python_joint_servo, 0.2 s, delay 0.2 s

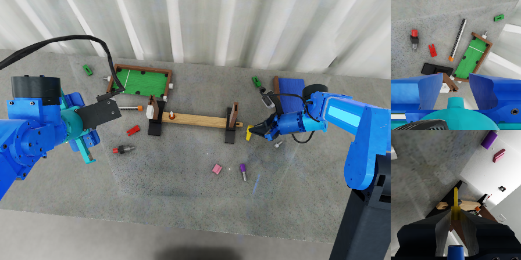R joints -6 141 89 -39 -52 -45, 431 -164 61, 8 77 -63, -63 53 57, 13. L joints 1 84 58 -31 0 69, 370 250 234, 54 0 -84, 78 37 50, 38. Camera 138 -2 750, 38 2 -92, 4 -100 0
right.servo_j([-0.097, 2.462, 1.551, -0.676, -0.906, -0.786])
right.gripper.move(0.013)
left.servo_j([0.017, 1.463, 1.006, -0.537, 0.001, 1.208])
left.gripper.move(0.038)

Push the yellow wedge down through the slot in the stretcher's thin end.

right.servo_j([-0.067, 2.565, 1.721, -0.746, -1.020, -1.365])
right.gripper.move(0.000)
left.gripper.move(0.037)
